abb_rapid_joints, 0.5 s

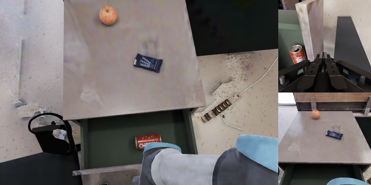R joints -289 -72 156 -147 -88 -18, 87 -191 -83, 18 41 -89, -98 6 -17, 1. Camera 154 18 889, 30 -5 -95, -16 -99 0
MoveAbsJ [-288.8,-72.4,155.9,-146.9,-87.8,-18.0], vmax, fine, tool0;
g_MoveTo 1.0;

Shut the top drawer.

MoveAbsJ [-288.0,-59.9,155.5,-158.8,-86.8,-17.6], vmax, fine, tool0;
g_MoveTo 0.2;
